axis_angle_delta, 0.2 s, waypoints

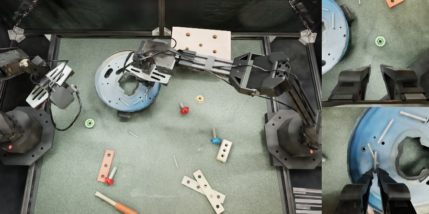R 181 40 64, 0 -2 -100, 38 93 -2, 5. L 98 296 127, -13 -24 -96, -78 63 -5, 15. Camera -181 -7 887, 32 0 -95, 2 -100 0

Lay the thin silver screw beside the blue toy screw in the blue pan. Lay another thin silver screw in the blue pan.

right position: 0.5 -0.2 -0.1; rotation: 1.00 0.00 -0.06 0.4; gripper: 1.9
left position: -0.7 1.1 -1.0; rotation: 0.48 0.83 0.28 3.1; gripper: 1.6
